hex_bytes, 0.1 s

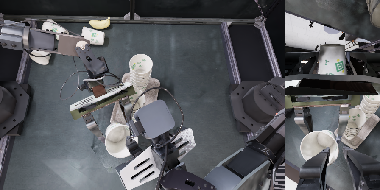R 5 439 92, -45 69 57, 85 12 52, 24. L -41 492 106, 30 67 -68, 89 5 45, 56. Camera 711, 4 92 40, 100 -5 0

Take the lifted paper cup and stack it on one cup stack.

7FC7F582E813806817995800800800800800800488
